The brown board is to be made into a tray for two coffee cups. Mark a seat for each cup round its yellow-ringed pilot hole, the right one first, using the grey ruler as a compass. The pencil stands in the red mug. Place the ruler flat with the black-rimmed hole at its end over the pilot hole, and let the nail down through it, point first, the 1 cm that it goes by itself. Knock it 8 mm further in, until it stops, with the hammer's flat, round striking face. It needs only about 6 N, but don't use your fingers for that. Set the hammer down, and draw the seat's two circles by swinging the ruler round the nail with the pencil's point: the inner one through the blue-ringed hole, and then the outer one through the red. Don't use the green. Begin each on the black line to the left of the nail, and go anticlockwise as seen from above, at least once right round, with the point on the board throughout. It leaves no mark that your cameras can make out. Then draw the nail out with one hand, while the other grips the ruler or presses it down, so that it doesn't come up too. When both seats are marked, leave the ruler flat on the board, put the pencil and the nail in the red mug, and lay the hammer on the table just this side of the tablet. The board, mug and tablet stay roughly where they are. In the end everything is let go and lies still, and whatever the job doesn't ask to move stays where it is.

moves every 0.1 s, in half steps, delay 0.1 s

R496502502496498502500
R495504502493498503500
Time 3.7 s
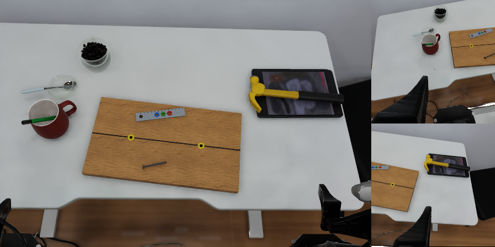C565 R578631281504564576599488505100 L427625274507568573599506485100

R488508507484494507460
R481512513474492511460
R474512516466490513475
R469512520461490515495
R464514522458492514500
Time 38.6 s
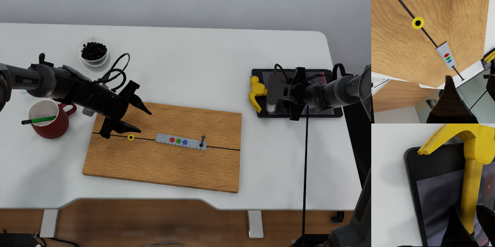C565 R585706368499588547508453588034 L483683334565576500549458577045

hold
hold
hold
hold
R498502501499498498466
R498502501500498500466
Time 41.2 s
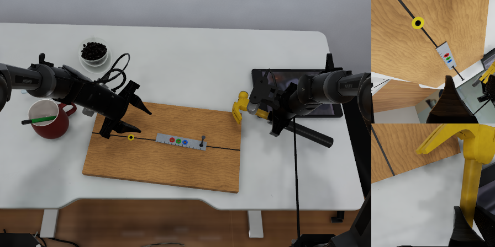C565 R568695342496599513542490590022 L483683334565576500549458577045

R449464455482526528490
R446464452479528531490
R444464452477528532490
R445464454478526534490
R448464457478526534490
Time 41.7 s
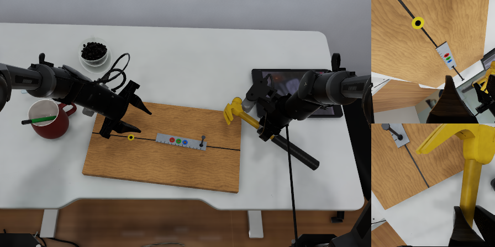C565 R559691333481598500558511581022 L483683334565576500549458577045

R448464457479526536490
R453464457479528536490
R454464459479526536490
R453462462478526538490
R451460463478526538490
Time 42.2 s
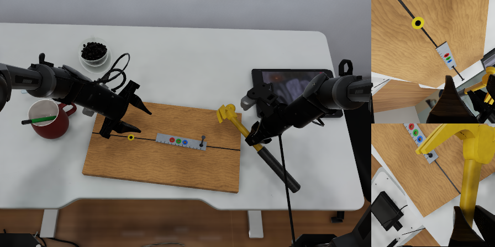C565 R550688324460591491567536565022 L483683334565576500549458577045

R451460463476526539490
R451460463477526541490
R451458463475526542490
R449458463475526542490
R449458463475526544490
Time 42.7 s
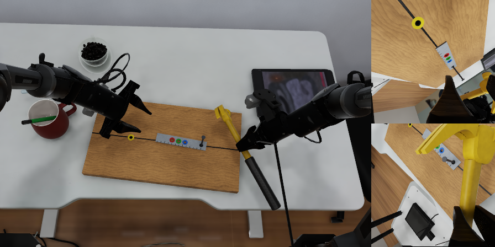C565 R542683317438577487568561542022 L483683334565576500549458577045

R450456465475526544490
R461460476482518534490
R463460479484516533490
R465460480486516532490
R464458479484516533490
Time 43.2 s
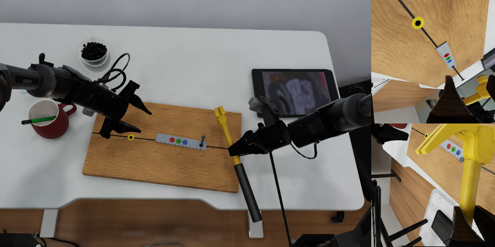C565 R537681313425565489562575523022 L483683334565576500549458577045

R468460481488512527490
R466458482489514529490
R465454480486516532490
R466454482486514532490
R470456487490512531490
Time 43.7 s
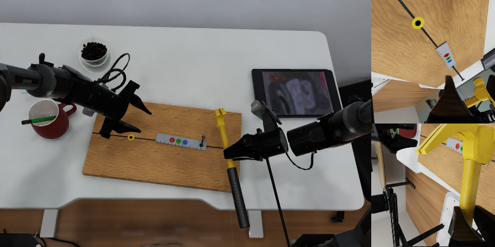C565 R533679310418556492556583509022 L483683334565576500549458577045

R477460493495508524490
R482464495498504521490
R483466496499502518490
R482466495501500517490
R482464495501500517490
